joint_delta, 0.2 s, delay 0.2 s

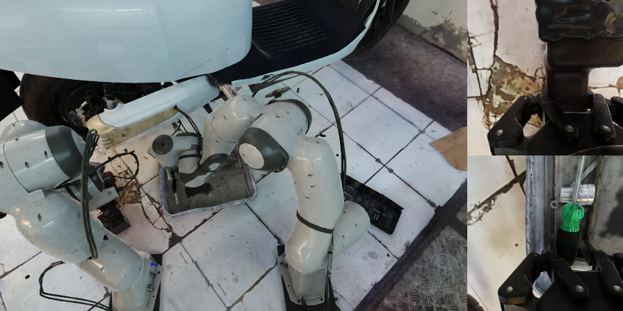R joints 28 34 21 -117 -52 153 -9, 411 170 29, 27 4 -96, -95 -14 -27, 47. L joints -35 3 60 -168 -12 162 6, 260 444 19, -11 -7 -99, -49 87 -1, 57. Camera -180 -39 1113, 51 -3 -86, -7 -100 0

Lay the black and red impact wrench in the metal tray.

R490471514480517491489499 L488479535500578502453459
